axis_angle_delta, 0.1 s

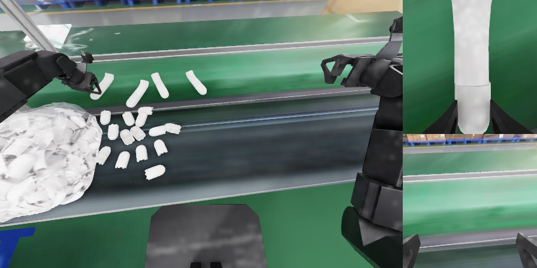R 591 -367 226, 93 2 -38, 3 -100 1, 99. L 689 460 29, 26 -6 -96, -25 -97 0, 31. Base. Camera 219 23 488, 50 0 -87, 0 -100 0

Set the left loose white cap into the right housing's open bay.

right position: 0.0 0.0 0.0; rotation: -0.37 -0.93 0.04 0.1
left rotation: 0.54 -0.35 0.76 0.1; gripper: 2.6
base: 0.0 0.0 0.0
